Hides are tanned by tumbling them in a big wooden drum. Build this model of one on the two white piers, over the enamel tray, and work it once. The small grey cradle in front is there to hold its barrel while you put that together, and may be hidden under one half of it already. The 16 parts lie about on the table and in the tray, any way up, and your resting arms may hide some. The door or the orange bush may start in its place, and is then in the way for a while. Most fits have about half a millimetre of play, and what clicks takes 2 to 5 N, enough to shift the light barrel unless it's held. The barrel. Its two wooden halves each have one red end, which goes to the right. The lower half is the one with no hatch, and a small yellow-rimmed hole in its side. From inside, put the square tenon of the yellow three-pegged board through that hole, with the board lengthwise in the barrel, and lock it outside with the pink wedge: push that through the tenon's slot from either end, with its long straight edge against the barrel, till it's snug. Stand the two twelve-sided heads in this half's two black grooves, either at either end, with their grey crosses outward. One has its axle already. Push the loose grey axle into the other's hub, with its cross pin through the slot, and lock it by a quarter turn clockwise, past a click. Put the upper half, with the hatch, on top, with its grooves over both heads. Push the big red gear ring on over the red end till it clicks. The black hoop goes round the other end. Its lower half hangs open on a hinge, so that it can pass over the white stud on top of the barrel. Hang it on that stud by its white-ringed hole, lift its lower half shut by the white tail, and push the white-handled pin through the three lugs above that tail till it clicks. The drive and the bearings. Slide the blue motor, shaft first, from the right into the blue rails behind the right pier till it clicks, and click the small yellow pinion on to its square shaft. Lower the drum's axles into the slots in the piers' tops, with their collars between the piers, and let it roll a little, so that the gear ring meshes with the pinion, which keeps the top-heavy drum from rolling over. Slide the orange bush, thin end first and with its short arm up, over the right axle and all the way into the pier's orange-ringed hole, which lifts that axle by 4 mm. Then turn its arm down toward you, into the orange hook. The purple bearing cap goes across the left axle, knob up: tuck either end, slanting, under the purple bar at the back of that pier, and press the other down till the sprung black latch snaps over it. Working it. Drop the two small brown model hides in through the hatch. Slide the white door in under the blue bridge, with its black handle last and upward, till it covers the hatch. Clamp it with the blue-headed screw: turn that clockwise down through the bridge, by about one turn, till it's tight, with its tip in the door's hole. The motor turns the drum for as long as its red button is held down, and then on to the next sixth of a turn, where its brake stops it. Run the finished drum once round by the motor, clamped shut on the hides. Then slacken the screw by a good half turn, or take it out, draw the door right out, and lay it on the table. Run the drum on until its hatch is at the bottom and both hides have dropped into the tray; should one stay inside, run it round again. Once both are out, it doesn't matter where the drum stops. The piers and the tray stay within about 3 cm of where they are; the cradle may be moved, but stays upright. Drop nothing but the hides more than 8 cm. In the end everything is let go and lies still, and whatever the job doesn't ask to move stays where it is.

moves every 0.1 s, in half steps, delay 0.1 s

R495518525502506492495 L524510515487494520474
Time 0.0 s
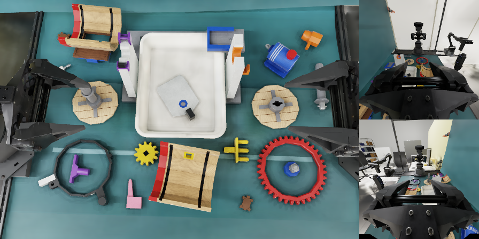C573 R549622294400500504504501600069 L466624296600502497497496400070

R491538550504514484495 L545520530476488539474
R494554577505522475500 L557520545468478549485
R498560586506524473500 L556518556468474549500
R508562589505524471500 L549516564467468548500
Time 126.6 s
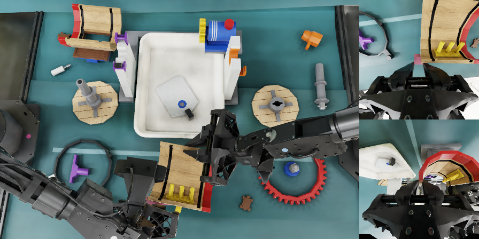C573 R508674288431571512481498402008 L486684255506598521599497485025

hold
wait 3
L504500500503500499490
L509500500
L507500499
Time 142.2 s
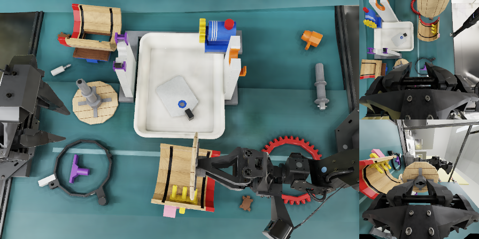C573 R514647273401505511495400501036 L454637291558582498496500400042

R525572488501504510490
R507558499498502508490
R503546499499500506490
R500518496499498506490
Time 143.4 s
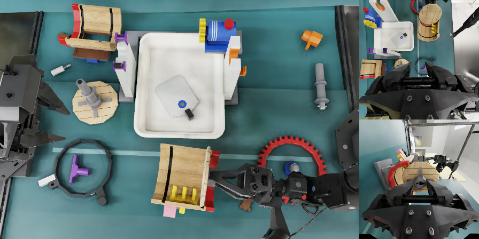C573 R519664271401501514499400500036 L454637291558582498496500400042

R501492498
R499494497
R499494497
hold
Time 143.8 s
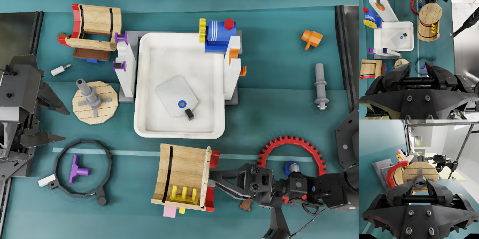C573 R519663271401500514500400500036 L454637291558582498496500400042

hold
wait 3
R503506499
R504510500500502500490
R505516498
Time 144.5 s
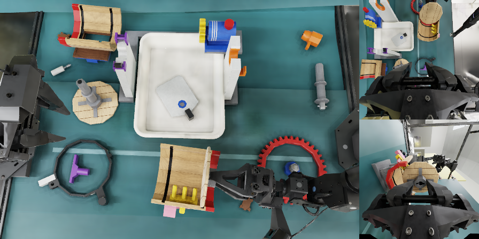C573 R519662271401499514501400501036 L454637291558582498496500400042

R505518498
R504520502
R503518504
R503516504
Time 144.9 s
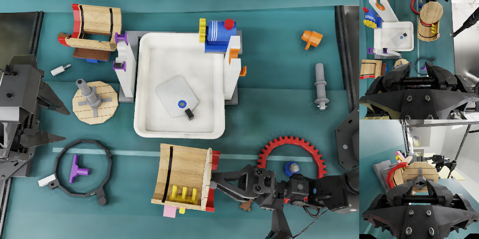C573 R519663270401498514502400501036 L454637291558582498496500400042

R503516504
R501516503
R501512503
R500506500
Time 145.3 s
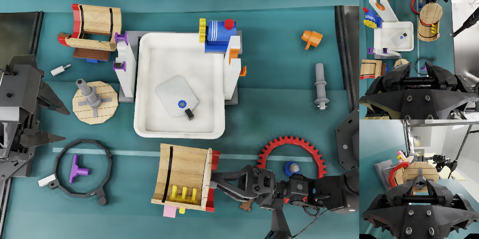C573 R520664270401499514501400501036 L454637291558582498496500400042

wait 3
R499502502
R500504500
R500504500502500501490
R500504500
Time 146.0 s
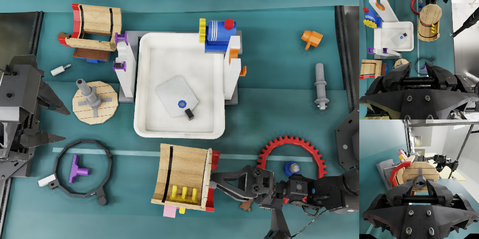C573 R520665270401500515500400500036 L454637291558582498496500400042

R500504500
hold
R500502500
R498502499
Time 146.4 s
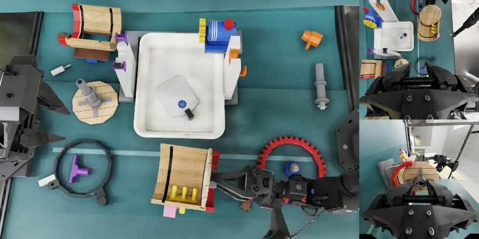C573 R520666271401499515500400499036 L454637291558582498496500400042

hold
hold
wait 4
R500506500
R500512500
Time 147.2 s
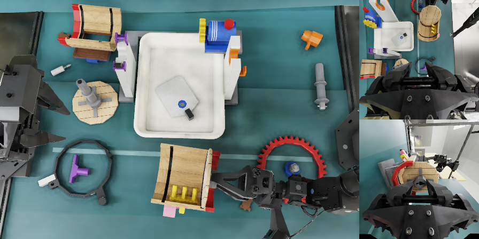C573 R520667271401499515500400500036 L454637291558582498496500400042

R500514500
R498514499
R498516499
R498514499
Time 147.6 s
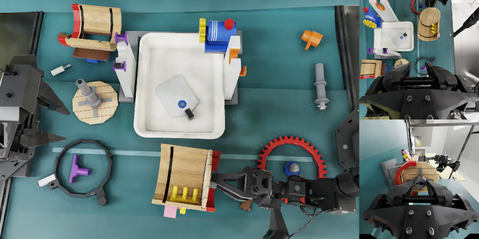C573 R520669271401500514500400499036 L454637291558582498496500400042

R497512501
R497514501
R497514501
R497510501
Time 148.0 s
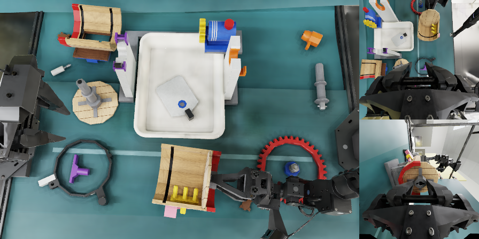C573 R520671270401499514501400499036 L454637291558582498496500400042

R500500500500500500490
hold
hold
hold
R500502500500500500518
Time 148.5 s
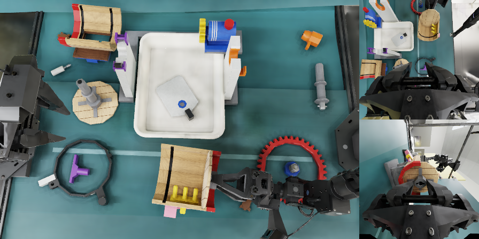C573 R520671270401498514502400499036 L454637291558582498496500400042

R500502500500500500518
R500502500500500500513
hold
hold
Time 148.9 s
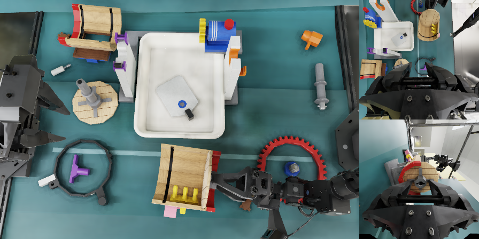C573 R520671270401498514502400499052 L454637291558582498496500400042

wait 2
R510498499 L502524508516510513500
R523498496 L504552518531522526500
R541494493 L503566524541530534500
R552486492 L500566525542532535500
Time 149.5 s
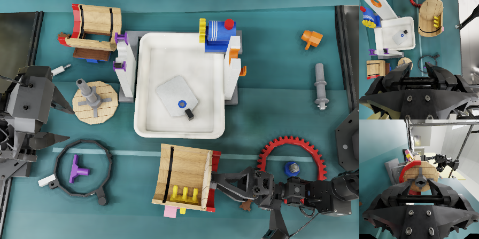C573 R522672270401498515502400500052 L455642293550587503487511401042

R541458493 L495564525541534537500
R525432496 L494562524541536538500
R509422496489498499500 L490558526539536537500
R500424491481494494500 L490554526538538539500
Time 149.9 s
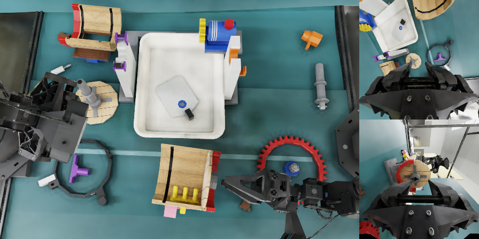C573 R527665269401498514502400500052 L455653298532593518464529412042

R490452481463486489500 L487550527538538539500
R483476472450482484500 L486548529535538540500
R480488471443482480500 L486544529534538542500
R479482468443482480500 L486538529534538542500
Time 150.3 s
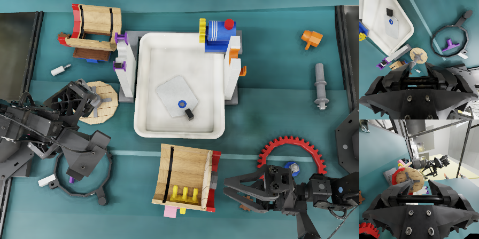C573 R526658265401509505492403524052 L453663303515593533437535431042

R483476465442482477500 L486534529532538541500
R486472467443484475500 L485532528531538542500
R493466471445486472500 L486530529531536542500
R500462475447488471500 L486526529530536544500
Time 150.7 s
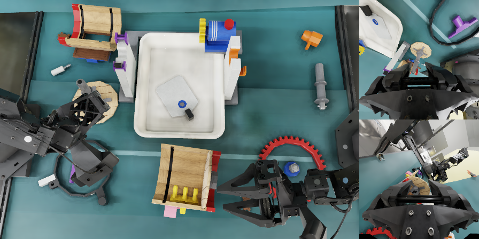C573 R524657259404525489473421555052 L452670308501587549415527454042

R511458483449492467500 L486524529529538546500
R518454492451494464500 L487522532529538546500
R530452507456502460500 L488528539526532540500
R538452526463508455500 L486536547521526532500
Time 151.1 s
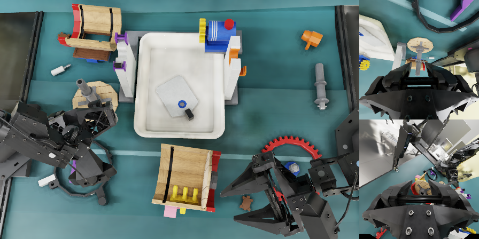C573 R528652256413541474455451575052 L451675313491576564403508477042

R550454541469518453500 L489522533513514518500
R557456554472528452500 L489508519507506508500
R565458572483534456500 L492496510
R569460582488540459500 L492496507
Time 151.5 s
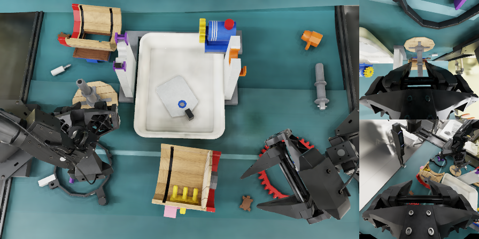C573 R538647264425561474456484588052 L450679317490571570401499486042

R573460586491546463500 L492496507
R577462588493550467500 L490496506
R580462587495554472500 L494494503
R581464588498556474500 L496494503
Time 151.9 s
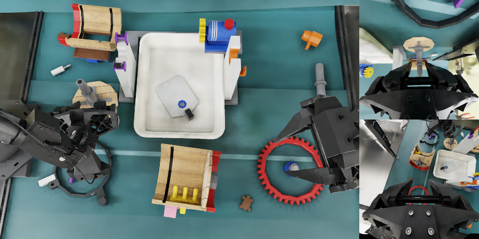C573 R552642279437577490483498599052 L450679318489570570401498487042

R551472556500534484500 L499496502
R519482527501514494500
R501488507
R496490503
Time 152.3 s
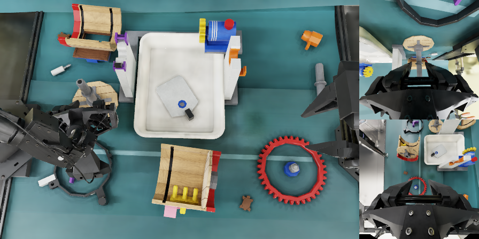C573 R561639288443582501503500600052 L449679318489570571401498487042

R495490502
R493490501
R495494502
R497498501
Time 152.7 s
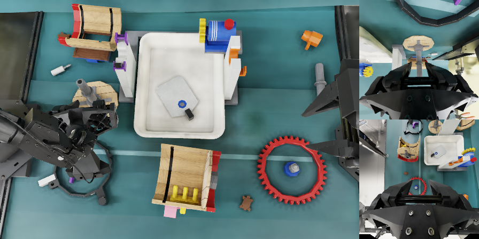C573 R561638288443582501503501600052 L449679318489570571401498487042

hold
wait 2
L497512514
L495522525
L493524530501498498500
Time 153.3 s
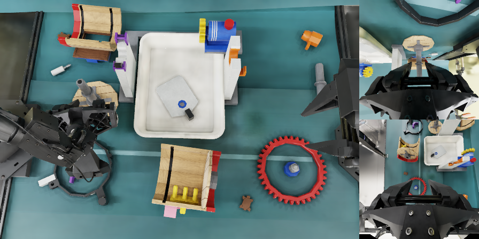C573 R561638288443582502503500600052 L449679319490570571401498487042

L493522526
L496516516
L498516512
L499514511
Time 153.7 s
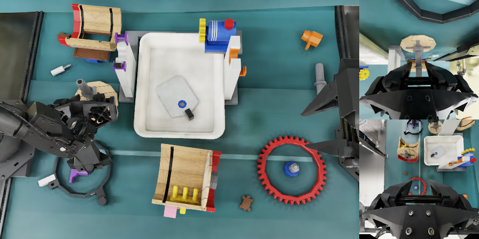C573 R561638288443582502503500600052 L448682323490570571401499487042

L498516512
L496516511
L496516511
L496514511
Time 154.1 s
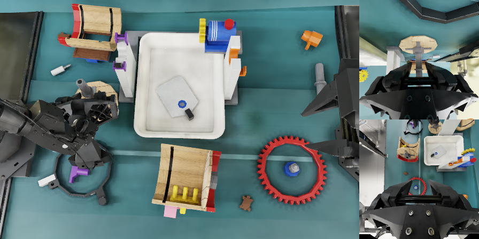C573 R561638288443582502503500600052 L448685325490570571401499487042

L498510508
L498508504
L498504499
L498504499
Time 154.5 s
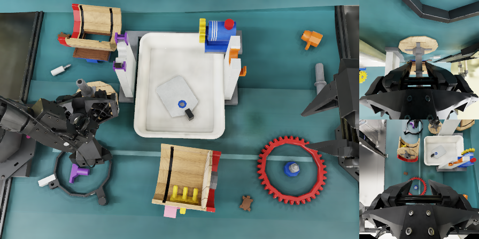C573 R561638288443582502503500600052 L448686327490570571401499487042

hold
hold
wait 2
L500500500500500500467
L500500500500500500467
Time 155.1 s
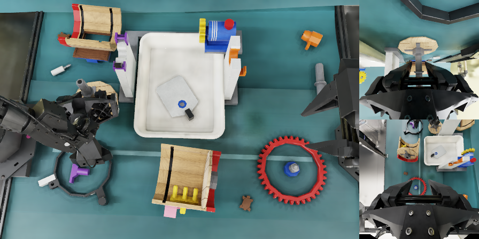C573 R561638288443582502503500600052 L448686327490570571401499487036

L500500500500500500480
L500500500500500500488
L500500500500500500488
L500500500500500500488
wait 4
L493470508
L488442518
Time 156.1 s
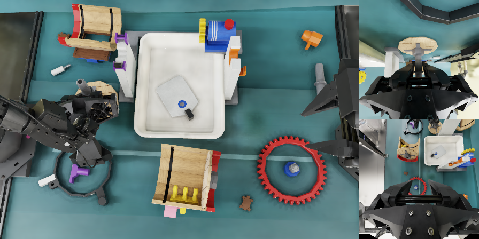C573 R561638288443582502503500600052 L448686327490570571401499487022

L499400518504500497490
L513374514505500496490
L519358503503500495490
L513356501
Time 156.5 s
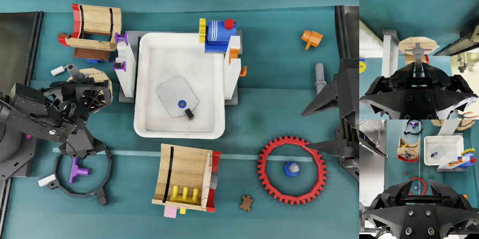C573 R561638288443582502503500600052 L447670329490568572401498487022

L508360490495496488490
L503364481487494482490
L525408463479486463490
L546448450473482449490
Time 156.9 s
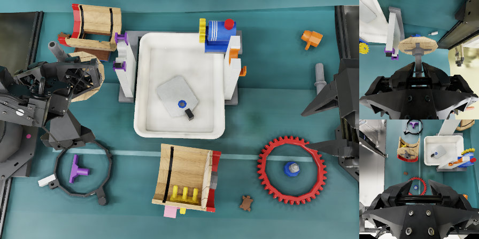C573 R561638288443582502503500600052 L447648328491572569401504483022

L562474438469478444490
L569478433466478442490
L569476429465476444490
L570472427463476443490
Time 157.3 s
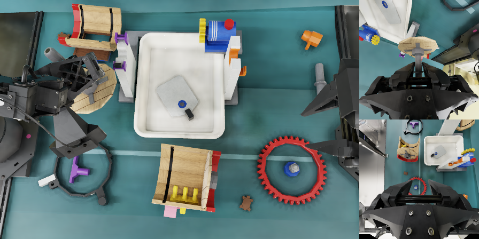C573 R561638288443582502503500600052 L455644319505584554411528465022

L572468423462476445490
L570466422459476446490
L573472422457476446490
L573480422456476448490
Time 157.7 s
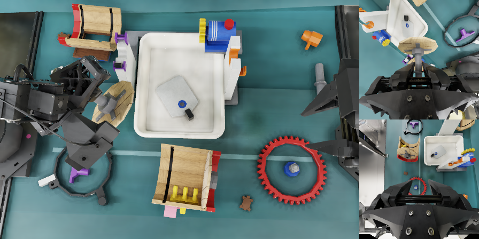C573 R561638288443582502503500600052 L465642307523590537430542442022

L574488420454476447490
L572496419453478449490
L567500420451478452490
L560502421450478459490
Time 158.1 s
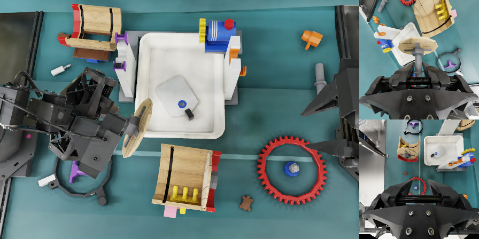C573 R561638288443582502503500600052 L476643295544588518455539420022

L553498424448478462490
L551494423447478464490
L547504428446478466490
L544516433447478468490
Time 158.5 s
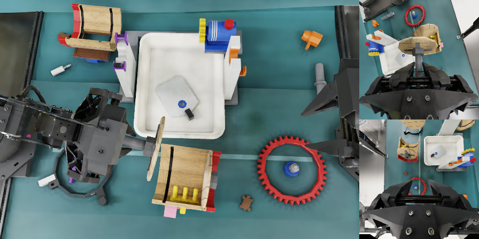C573 R561638288443582502503500600052 L484645283560580501477518404022

L531556453464488478490
L517592468482498488490
L508592482493504492490
L506574485497506494490
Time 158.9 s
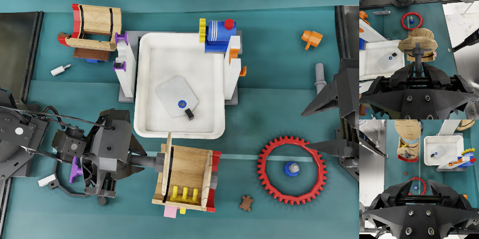C573 R561638288443582502503500600052 L487657277567573492488500401022

L505536487499506493490
L507508488500504496490
L507494492
L507492492
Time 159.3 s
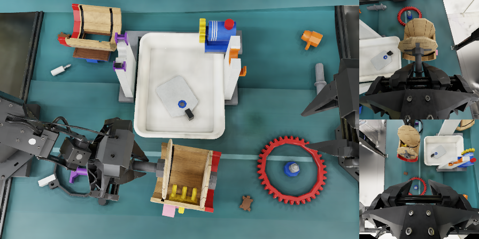C573 R561638288443582502503500600052 L487665276568573491487500401022

L507490492
L507490492
L507492492
L507492495
L507492495
L505492496
L505492496
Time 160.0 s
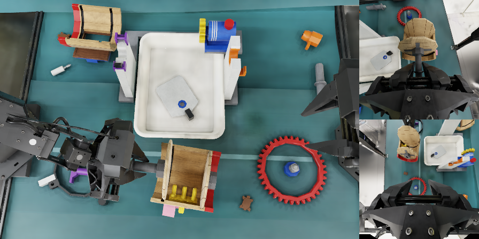C573 R561638288443582502503500600052 L487665276568573491487500401022

L505494496
L504494497
hold
hold
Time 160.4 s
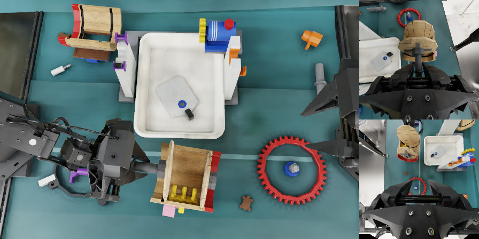C573 R561638288443582502503500600052 L488665276569572491487500401022

hold
L497506501501504498490
L495512502501508498490
L493516505501510498490
L489518508
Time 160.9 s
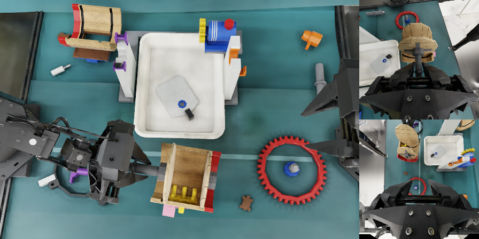C573 R561638288443582502503500600052 L488664274570570488482501402022

L491518513
L491514511
L491514511
L491514511
